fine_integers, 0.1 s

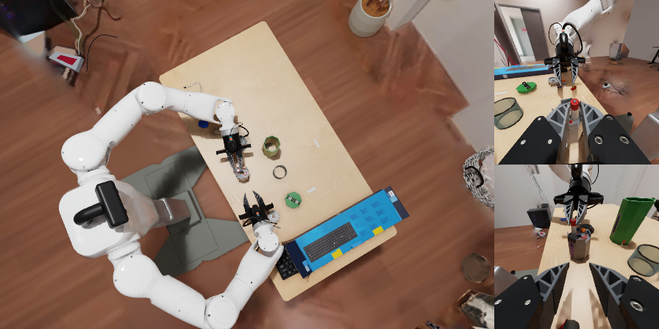R 423 -119 69, 7 86 -51, 100 -9 0, 36. L 423 0 96, -21 -92 -33, -97 23 0, 13. Camera 388 -162 1407, 6 12 -99, 90 -43 0
42272,-11939,6896,-16688,-15288,-9528,3570,42344,-48,9594,12525,-15805,8925,1338

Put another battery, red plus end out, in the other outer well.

42266,-11914,6903,-16698,-15266,-9533,3453,42347,-48,8796,12526,-15792,8912,0
